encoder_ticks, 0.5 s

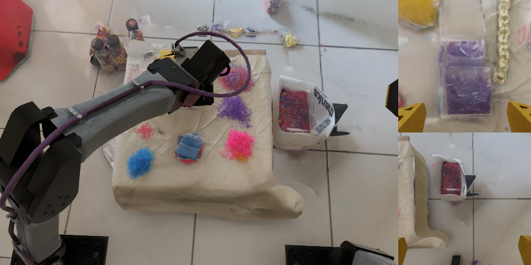R joints -13 78 97 -82 -5 -11, 278 -359 292, 45 -1 -89, -2 -100 0, 93. L joints -42 121 92 -41 -19 -43, 392 36 52, 45 4 -89, 9 -100 -1, 66. Camera 70 -11 716, 31 2 -95, 4 -100 -1
1897,2933,3146,1112,1987,1925,93,1573,3428,3091,1579,1827,1558,66

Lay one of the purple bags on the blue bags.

1897,2933,3146,1112,1987,1925,93,1576,3461,3071,1631,1829,1562,65
